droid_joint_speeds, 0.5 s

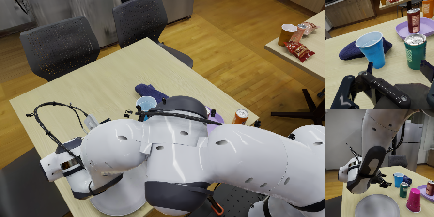R joints 49 63 -19 -81 -41 94 -25, 579 136 127, 8 -95 -31, -97 1 -26, 88. Camera 79 390 907, 48 -42 -77, -66 -75 0

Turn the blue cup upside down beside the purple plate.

[-0.11, 0.10, -0.01, 0.03, -0.17, 0.07, -0.27, 0.00]
